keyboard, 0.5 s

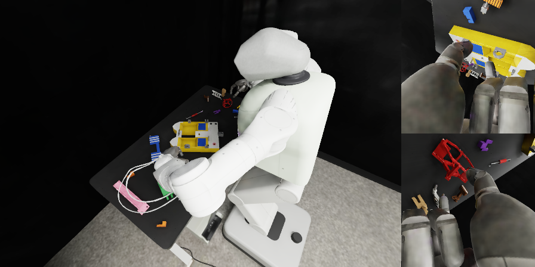R 258 841 1177, -45 85 -25, 19 -18 -96, 48, tips -51 -67 200, -49 -127 200, -24 -79 96, -4 -83 91, 16 -88 80. L -89 784 542, 39 87 31, -61 -1 79, 33, tips -45 73 198, -44 114 197, -25 76 100, -5 79 94, 14 83 85. Camera 935, 0 74 67, 100 0 0

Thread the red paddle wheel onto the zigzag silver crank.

R> a5 f9 s3 k1 e1 x10 thumb 2 -4 -1 index 1 4 0 L> z2
